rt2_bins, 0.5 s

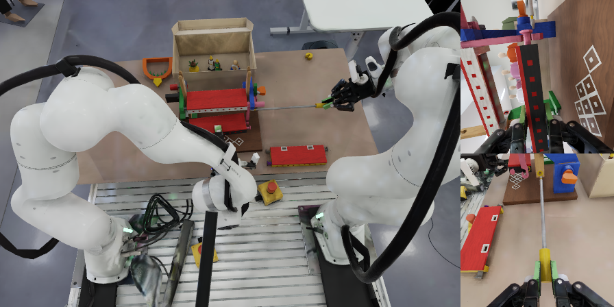R 392 -413 89, 1 77 -63, 100 0 1, 18. L 299 -4 92, 99 6 -8, -9 1 -100, 26. Camera -193 -21 939, 43 -2 -90, -7 -100 -1

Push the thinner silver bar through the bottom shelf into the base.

0 128 128 128 128 128 128 255 138 128 128 128 128 128 255
